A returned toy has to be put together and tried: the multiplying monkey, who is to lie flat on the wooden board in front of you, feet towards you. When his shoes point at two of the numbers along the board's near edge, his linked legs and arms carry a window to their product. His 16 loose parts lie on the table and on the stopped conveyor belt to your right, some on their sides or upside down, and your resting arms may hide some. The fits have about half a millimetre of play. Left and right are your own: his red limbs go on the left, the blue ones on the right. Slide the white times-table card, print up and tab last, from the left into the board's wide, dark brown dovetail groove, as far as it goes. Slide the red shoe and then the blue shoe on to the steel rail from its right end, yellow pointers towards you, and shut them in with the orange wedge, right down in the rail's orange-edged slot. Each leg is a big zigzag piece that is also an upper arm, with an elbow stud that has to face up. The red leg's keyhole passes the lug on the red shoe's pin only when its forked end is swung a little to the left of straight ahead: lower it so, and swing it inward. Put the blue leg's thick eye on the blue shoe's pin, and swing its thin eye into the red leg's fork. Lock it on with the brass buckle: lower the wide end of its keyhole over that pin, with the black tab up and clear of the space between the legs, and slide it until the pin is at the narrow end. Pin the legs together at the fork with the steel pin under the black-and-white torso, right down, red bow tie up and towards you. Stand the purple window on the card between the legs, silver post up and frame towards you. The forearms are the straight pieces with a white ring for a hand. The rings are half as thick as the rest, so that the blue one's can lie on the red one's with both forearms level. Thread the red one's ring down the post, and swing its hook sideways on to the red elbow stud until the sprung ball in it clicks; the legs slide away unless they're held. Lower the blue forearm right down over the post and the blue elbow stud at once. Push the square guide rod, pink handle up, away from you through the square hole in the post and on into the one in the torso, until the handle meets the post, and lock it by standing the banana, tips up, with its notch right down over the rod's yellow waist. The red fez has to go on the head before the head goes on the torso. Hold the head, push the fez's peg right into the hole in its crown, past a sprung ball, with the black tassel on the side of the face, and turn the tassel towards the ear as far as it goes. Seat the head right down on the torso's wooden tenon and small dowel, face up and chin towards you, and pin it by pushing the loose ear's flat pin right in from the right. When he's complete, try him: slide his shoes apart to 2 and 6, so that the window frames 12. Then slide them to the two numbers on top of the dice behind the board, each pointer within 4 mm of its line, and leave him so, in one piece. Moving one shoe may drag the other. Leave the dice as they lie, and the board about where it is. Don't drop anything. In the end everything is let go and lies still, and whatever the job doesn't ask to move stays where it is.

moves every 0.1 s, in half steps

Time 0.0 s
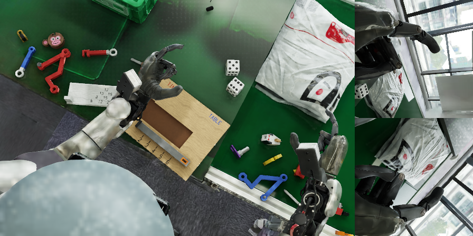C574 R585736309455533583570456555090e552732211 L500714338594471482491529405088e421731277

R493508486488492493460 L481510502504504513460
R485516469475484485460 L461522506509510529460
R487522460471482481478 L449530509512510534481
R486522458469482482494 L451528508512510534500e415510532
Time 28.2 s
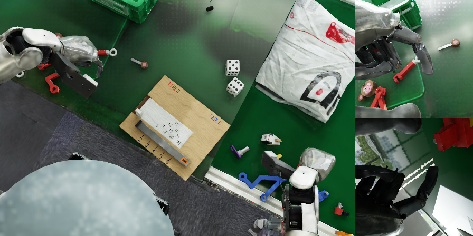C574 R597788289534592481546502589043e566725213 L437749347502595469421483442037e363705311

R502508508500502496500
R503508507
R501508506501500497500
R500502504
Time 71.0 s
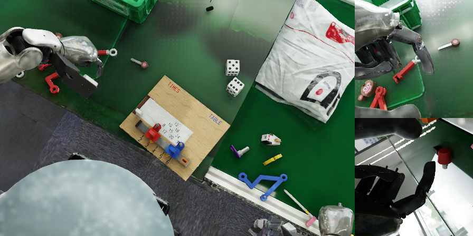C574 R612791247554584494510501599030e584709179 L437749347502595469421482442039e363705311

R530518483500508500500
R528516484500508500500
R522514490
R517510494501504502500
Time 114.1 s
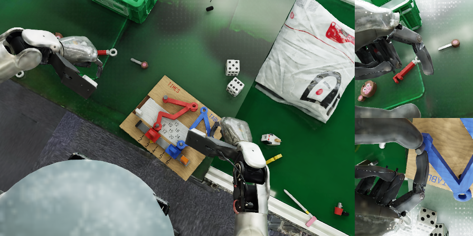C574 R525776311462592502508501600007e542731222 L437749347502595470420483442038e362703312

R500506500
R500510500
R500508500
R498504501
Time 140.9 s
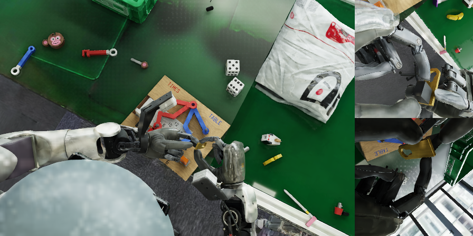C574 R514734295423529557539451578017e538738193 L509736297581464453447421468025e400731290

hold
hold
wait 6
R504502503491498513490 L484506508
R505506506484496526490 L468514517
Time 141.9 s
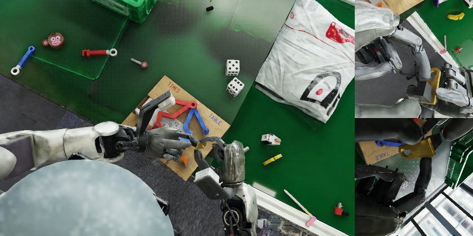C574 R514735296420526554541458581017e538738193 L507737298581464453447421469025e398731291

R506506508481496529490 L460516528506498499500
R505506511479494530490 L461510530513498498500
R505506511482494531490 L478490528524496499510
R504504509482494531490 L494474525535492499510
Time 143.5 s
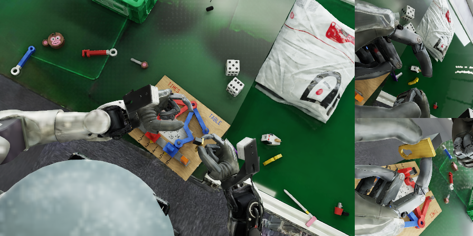C574 R515736297409467526512541591017e535738199 L504721311584504446447490416032e395725302

R501486497487486528490 L505486496537502493500
R503484496488484530490 L502486495537502493500
R503484496489484532490 L501490493537504493500
R504484498488486530490 L501494493539504492500
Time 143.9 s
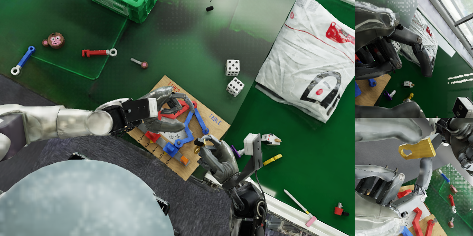C574 R516733296416449520491549587017e537738200 L505718309583514446445516418032e396723305

R502490499493492517490e534494501 L502500490537506493500
Re541494498 L503504488538506495500
R504504500 L502512486538508495500e506502499
L499516485537508493500e506504495
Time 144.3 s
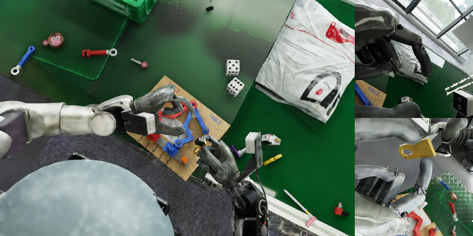C574 R516732296418445519486550585017e542737200 L505719306581525448442541429032e397722306

L499522485531508496500
Re527494500 L501520484527506496500
Re531494500 L501516488522506496500
R504502500 L501510493513504498500
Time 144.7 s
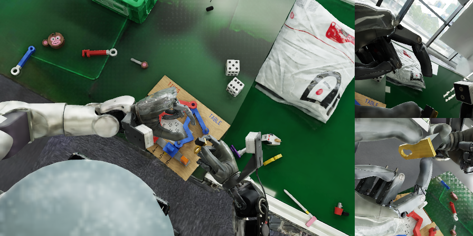C574 R516732296418446519486551585017e544737200 L505722304580531449441554440032e398722306

L502508495511502499500
L501508493513504498500e504508489
L500510491513504498500e503510488
Re524494499 L499510494510502497500
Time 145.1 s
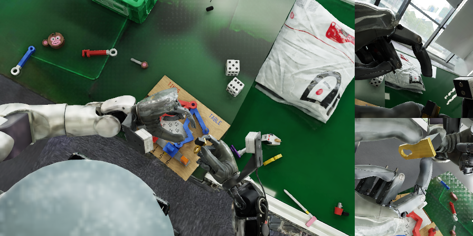C574 R516732296419445519486550585017e545736200 L505724302579535450440560446032e399723305

Re524494499 L500510491511502499500
L500510491511504499500
L500506496506502499500
hold
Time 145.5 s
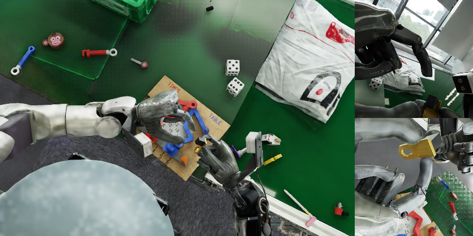C574 R516732296418446519486550585017e547736200 L505725301579537451440563451032e399723305

hold
hold
hold
hold
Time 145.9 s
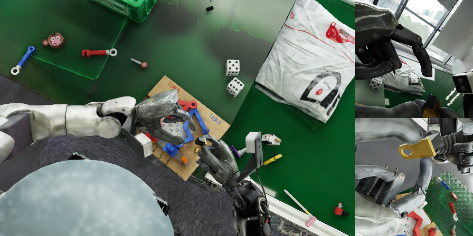C574 R516732296418446519486550585017e548736200 L505725301579537451440563451032e399723305

hold
L512506492500500500496
L519510489503500501500
L520510486
L514506491
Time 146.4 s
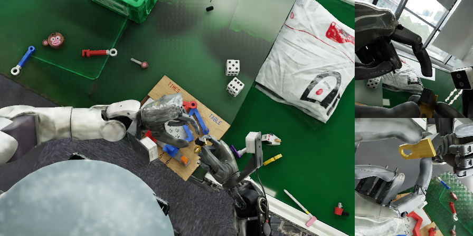C574 R516732296418446519486550585017e548736200 L508727299579538451440563451032e402724304

L512504492
L511506495
L511506495
L508504494501502502500e508508485
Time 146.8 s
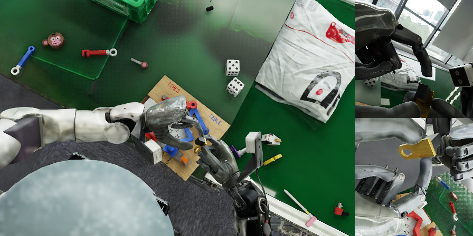C574 R516732296418446519486550585017e548736200 L510728298578539451439563452032e405724303

L505500496e505508487
L505502496
L506504495
L505502496
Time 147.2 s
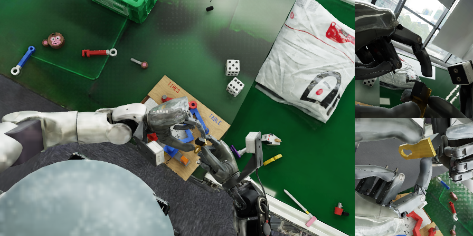C574 R516732296418446519486550585017e548736200 L511729297578539451439563452032e406725301

L501500497500500500469
L501500497500500500469
L499502498500500500489
L499500498500500500489
L499500498500500500489
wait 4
R500500500500500500518
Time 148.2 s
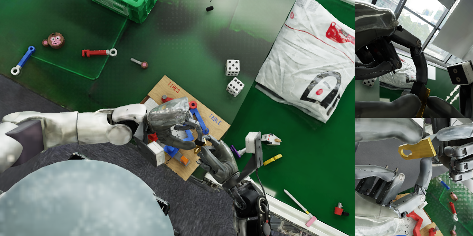C574 R516732296418446519486550585017e548736200 L512729297578539452439563452014e406725301

R500500500500500500518
R500500500500500500512
hold
hold
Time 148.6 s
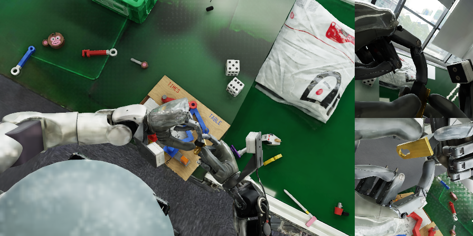C574 R516732296418445519486550585026e548736200 L512729297578539451439563452014e406725301

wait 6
R516510497
R532520493
R548528490501500493500 L499522507503502516490
R552530488501498488500 L496542515509504531490
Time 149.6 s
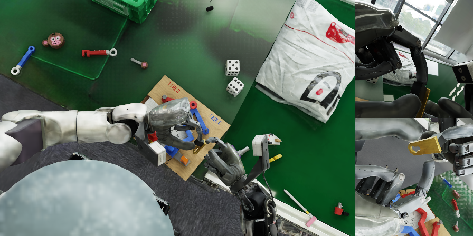C574 R522736294417447518486550585026e551734200 L511732298574546451433558453014e405724302

R549524487503494474512 L495548518510506535490
R542516486505492464512 L495546518510506535490
R540510487507490463507 L496548520511506537490
R538512486507490463500 L496548520513506536490
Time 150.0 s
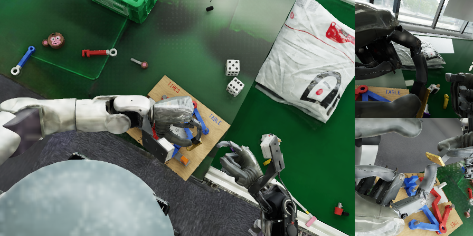C574 R530740291406468510492549587036e560731201 L510742301556567452418541461014e406720308

R538512486506490462500 L496548520513504536490
R538510486506490462500 L495548518511504537490
R538508486508490461500 L497546517511506537490e523490507
R538508486509490463500 L499544516511506537490e531492500
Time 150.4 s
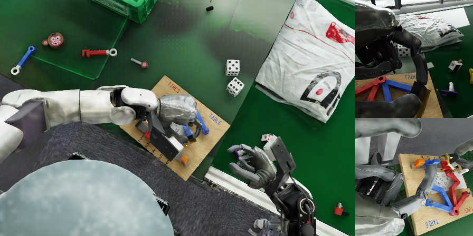C574 R536743288400495502499546589036e567726201 L509753305533584457408519467014e410716311

R538508486507490463500 L501544515510504535490
R536508487506490462500 L501546515510506535490
R535508485506490462500 L502550513510506531490
R535508485507490463500 L502554513509504527490
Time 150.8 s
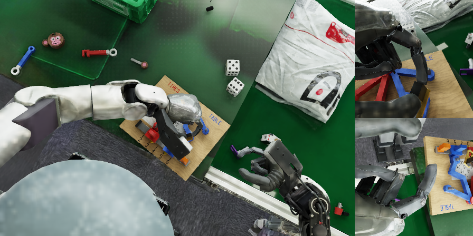C574 R543745286403523495505542591036e573722200 L508764309510592462405498470014e417714311

R537510484507488463500 L502552504504502513490
R535510485507488463500 L504546498e524518471
R536508487507490463500 L502528495e512520474
R535508485507490463500 L502510490
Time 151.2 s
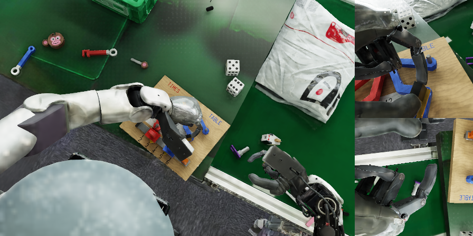C574 R550748283413548489508536593036e578718199 L508771310506593463405495471014e422715308

R535508485506490462500 L504500494
R535508485506490462500 L500502496
R535508485507488463500 L500502496
R535510485507488463500
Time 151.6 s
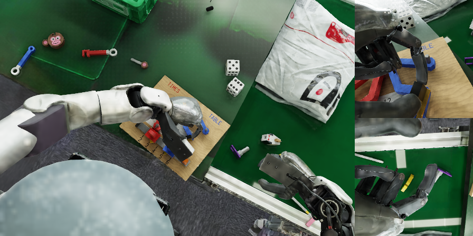C574 R557750280431571485509529595036e582713197 L508771309507593463405495471014e422716308

R535508485507490463500
R535508485507490463500
R531508487506490466500 Le502508490
R525506488504492471500 Le502508490
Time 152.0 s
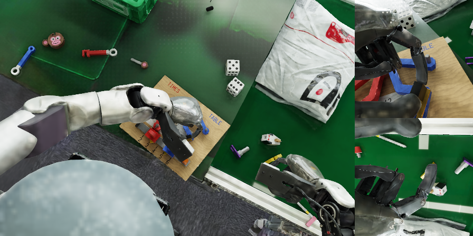C574 R563752277452586484509523597036e585710195 L508772309506593464404495471014e422716307

R522504490505494478500
R514504493503498488500
R511504495500498491500
R511506495501496488500
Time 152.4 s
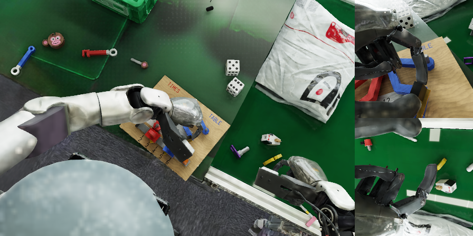C574 R566753276462591485508520598036e586708193 L508771309507593463405495471014e422716307

R511502495503496488500
R511502495501496488500
R513504494501498488500
R511502495501498488500
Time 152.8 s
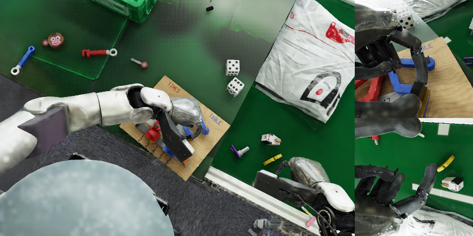C574 R568753275470594485507518598036e587707192 L508772309507593463405495471014e422717306

R508502494500498491500
R505502496
hold
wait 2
L500502500500500504490
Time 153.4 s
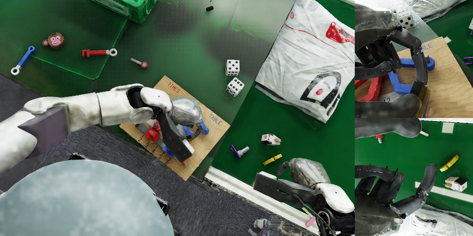C574 R568754274473595485507517598036e587707192 L508772309506593463404494471014e422716306

L501504502500498509490
L502504504500498509490
L501504502500498509490
L501502502501498506490
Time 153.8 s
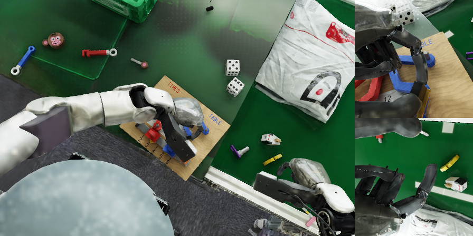C574 R568754274473595485507517598036e587707192 L508772309501593463405489470014e424716306

hold
hold
hold
L499504503
L500506504
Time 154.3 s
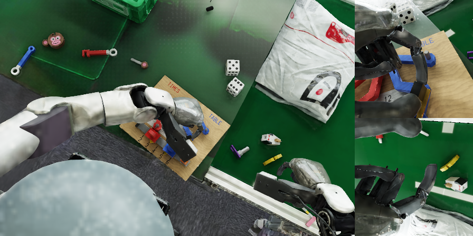C574 R568754274473595485507517598036e587707192 L508773309500593463406488469014e424716306

L499504503
L501504502
L500506500
L500508500
